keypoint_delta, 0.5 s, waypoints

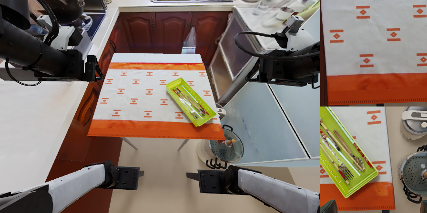R 292 255 238, -3 90 44, 99 8 -9, 61. L -237 248 252, 2 89 46, 100 -1 -4, 98. Camera 558, -2 87 49, 100 2 0

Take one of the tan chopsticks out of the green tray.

R453571616501508480427528374
